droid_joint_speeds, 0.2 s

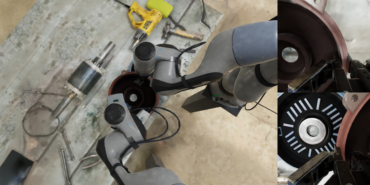R joints 8 -6 23 -144 4 138 24, 389 -100 144, -3 1 -100, -5 100 1, 15. L joints 1 -16 -32 -151 -11 138 -23, 360 128 150, 0 0 -100, -3 100 0, 16. Camera 279 108 1130, 9 -13 -99, -82 -57 0

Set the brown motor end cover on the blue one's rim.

[-0.08, -0.24, -0.17, -0.26, 0.06, 0.01, -0.09, 1.00, -0.05, 0.33, -0.16, 0.32, 0.30, -0.04, -0.26, 1.00]
